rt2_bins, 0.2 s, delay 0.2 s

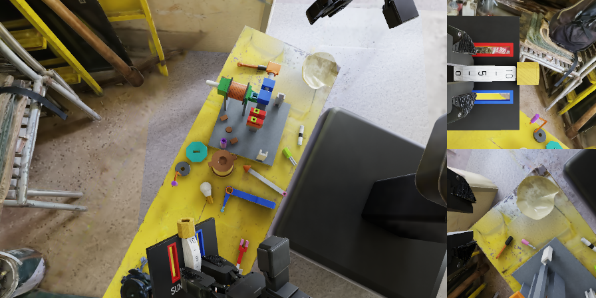R 308 -244 239, 25 6 -97, 56 80 20, 25. L 318 390 253, 79 8 -61, -47 -58 -67, 20. Camera 314 268 913, 9 -18 -98, -90 -44 0

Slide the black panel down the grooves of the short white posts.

0 128 128 128 128 128 128 174 118 129 145 141 113 109 253
